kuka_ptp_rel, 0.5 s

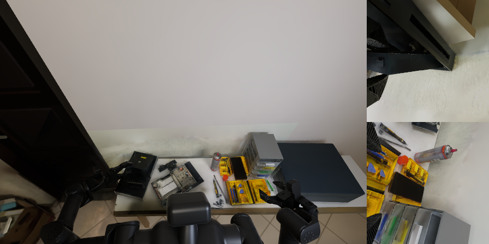R joints 23 -24 -71 -151 5 75 96, 267 -446 205, 76 30 -58, 37 -93 -1, 95. L joints -7 72 -16 -76 164 56 10, 478 330 87, 59 -73 -34, 40 -10 91, 43. Camera -99 23 1156, 67 -4 -74, -5 -100 0

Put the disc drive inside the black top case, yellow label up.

L: PTP_REL {A1 10.37, A2 19.95, A3 -1.96, A4 -23.57, A5 15.23, A6 -29.81, A7 2.25}
L: GRIP(63.9)
